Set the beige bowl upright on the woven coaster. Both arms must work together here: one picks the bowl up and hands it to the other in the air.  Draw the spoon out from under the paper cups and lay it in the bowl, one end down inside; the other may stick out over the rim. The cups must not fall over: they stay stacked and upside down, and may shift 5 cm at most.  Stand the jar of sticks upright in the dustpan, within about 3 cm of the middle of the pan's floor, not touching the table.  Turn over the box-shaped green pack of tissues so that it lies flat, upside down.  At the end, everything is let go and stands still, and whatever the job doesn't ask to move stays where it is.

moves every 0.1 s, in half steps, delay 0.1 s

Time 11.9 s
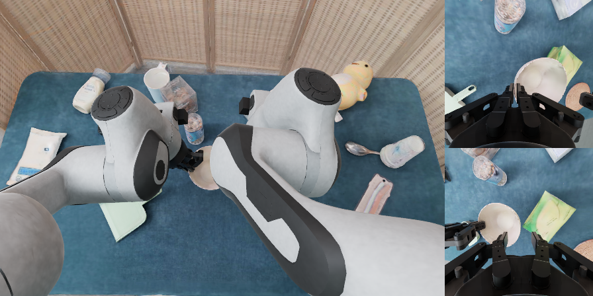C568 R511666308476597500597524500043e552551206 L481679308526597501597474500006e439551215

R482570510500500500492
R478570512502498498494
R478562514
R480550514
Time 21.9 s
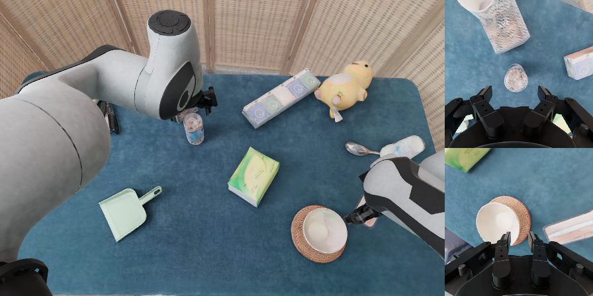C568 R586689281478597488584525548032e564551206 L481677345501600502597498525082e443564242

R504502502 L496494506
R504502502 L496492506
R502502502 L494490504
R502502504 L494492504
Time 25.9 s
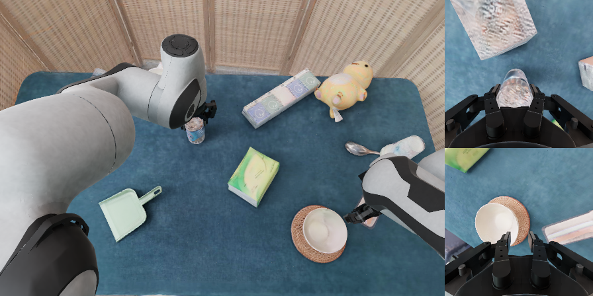C568 R587689281479597488584525548032e564551206 L481695347500600500597500525052e446572251

L498506498
L498506498
L498506498
L500478492
L500448488
L496424478500498500490
L490400468500494500490
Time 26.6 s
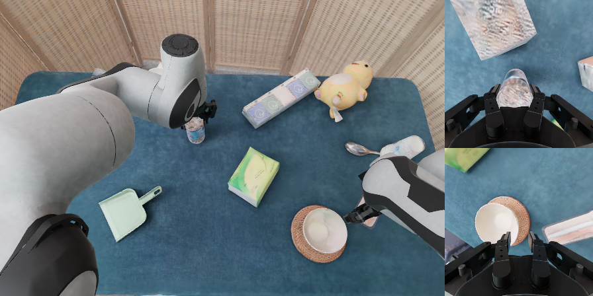C568 R587689281479597488584525548032e564551206 L481694347500600501597500525052e446571250

L475392450498490500490
L465394434496486500490
L453410419496482500490
L447426411494480498490
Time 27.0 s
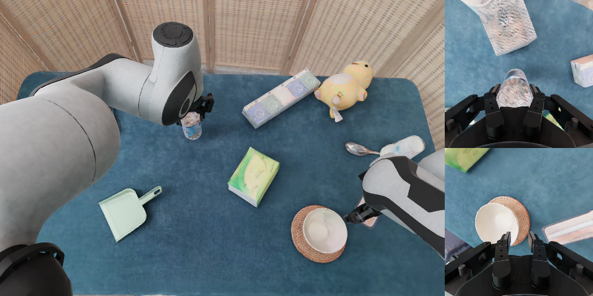C568 R587689281479597488584525548032e564551206 L478681344499600503595500530052e444564242

L443448401494480498490
L439462397494480498490
L437472395494480498490
L437476397496480496490
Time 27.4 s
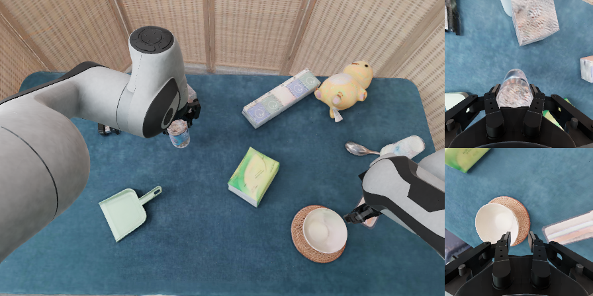C568 R587689281479597488584525548032e564551206 L469677333498600501592501539052e441558232

L437478401498480494490
L437478403500480494490
L437478403500480496490
L439478403500480496490
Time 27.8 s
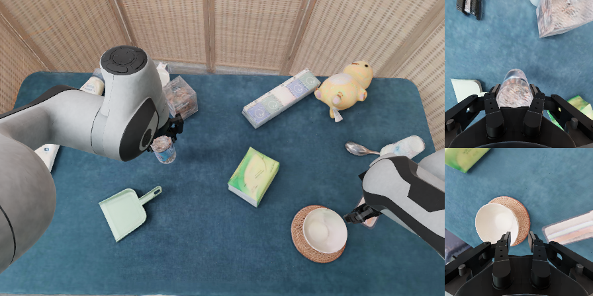C568 R587689281479597488584525548032e564551206 L460677321498600500588501547052e437553222

L441478403502480496490
L441478405502480496490
L439480405502480496490
L439480405502480496490
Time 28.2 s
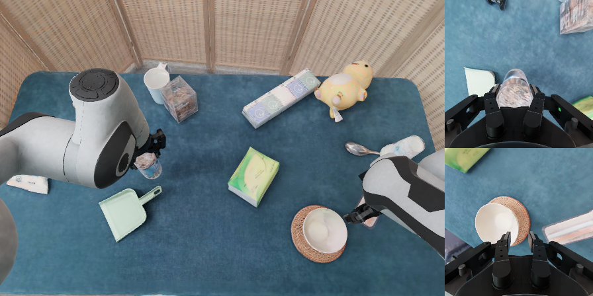C568 R587689281479597488584525548032e564551206 L452677311498600500584502554052e435551213

L439480407502480496490
L441482407502480496490
L459482430502484496490
L463490438502486496490
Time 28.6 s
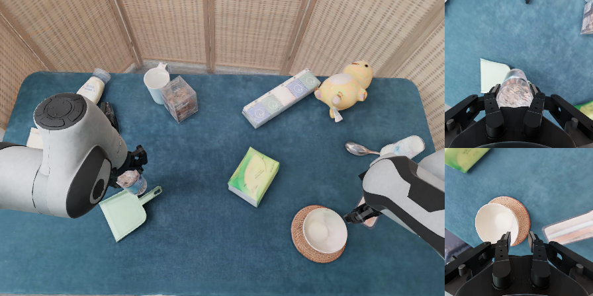C568 R587689281479597488584525548032e564551206 L442676298499600500579501562052e432549201

L469496444502486496490
L469502448502486498490
L476500460502490498490
L480500466502492498490
